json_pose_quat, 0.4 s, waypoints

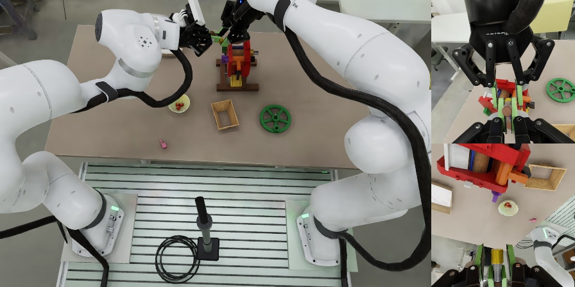R 469 -23 299, -9 49 -87, -93 -35 -10, 34. L 455 2 319, 37 -79 -49, -92 -36 -12, 12. Camera -204 -17 1076, 38 0 -92, 4 -100 1
{"right": {"position": [0.469, -0.023, 0.299], "rotation": [0.185, -0.801, 0.540, 0.180], "gripper": 0.034}, "left": {"position": [0.455, 0.002, 0.319], "rotation": [0.241, 0.695, -0.510, 0.446], "gripper": 0.012}}

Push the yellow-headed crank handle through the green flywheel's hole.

{"right": {"position": [0.465, -0.047, 0.335], "rotation": [0.185, -0.801, 0.540, 0.181], "gripper": 0.033}, "left": {"position": [0.456, 0.003, 0.319], "rotation": [0.240, 0.696, -0.509, 0.446], "gripper": 0.000}}
